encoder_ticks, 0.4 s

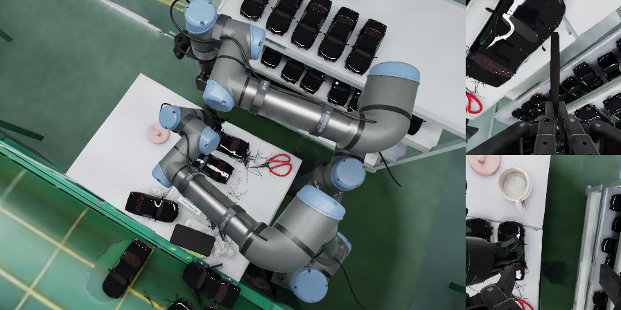R joints -86 -103 -72 -96 90 3, 590 -298 357, 0 -1 -100, 0 -100 1, 87. L joints -106 -120 -77 -86 61 -55, 528 -221 171, -34 -40 -85, 67 -73 8, 7. Camera 352 75 1212, 7 -18 -98, -92 -40 0
1074,881,1231,960,3073,2087,87,838,679,1169,1064,2748,1421,7

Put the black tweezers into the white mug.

1074,881,1231,960,3073,2087,87,916,502,1405,935,2599,1368,0
